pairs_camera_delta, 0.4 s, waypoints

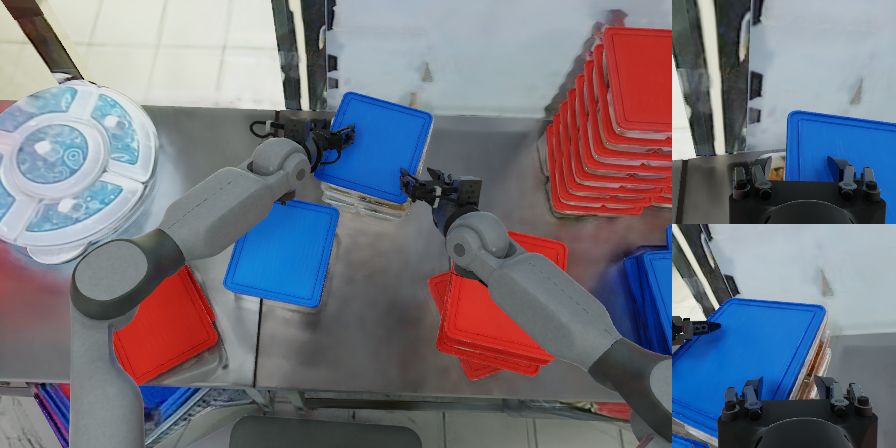R 164 -110 1206, -23 -46 86, 97 -4 23, 60. L 5 -215 1256, 34 -43 83, 94 21 -28, 66. Camera 1261, 0 -41 -91

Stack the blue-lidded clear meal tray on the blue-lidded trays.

R: position x=-19 y=-1 z=+3 rotation rx=-6.6 ry=-14.4 rz=+6.9 grip=+27 | L: position x=+17 y=-3 z=+5 rotation rx=-8.9 ry=+12.5 rz=-11.5 grip=+23
